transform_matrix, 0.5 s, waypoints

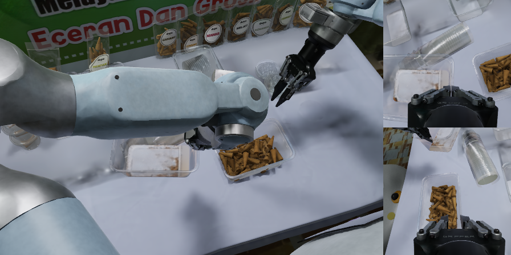R 491 -194 168, -20 53 -82, 97 1 -23, 24. L 422 48 170, 30 9 -95, -32 -93 -19, 3. Camera 66 188 872, 50 -18 -85, -32 -95 1
right matrix: 0.115 0.972 -0.204 0.491 0.848 0.011 0.530 -0.194 0.518 -0.234 -0.823 0.168; gripper: 0.024
left matrix: 0.898 -0.324 0.298 0.422 -0.364 -0.927 0.091 0.048 0.246 -0.191 -0.950 0.170; gripper: 0.003

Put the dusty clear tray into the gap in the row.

right matrix: 0.116 0.972 -0.204 0.491 0.848 0.010 0.530 -0.194 0.517 -0.235 -0.823 0.168; gripper: 0.025
left matrix: 0.561 -0.770 0.304 0.503 -0.790 -0.608 -0.083 0.051 0.248 -0.194 -0.949 0.171; gripper: 0.000
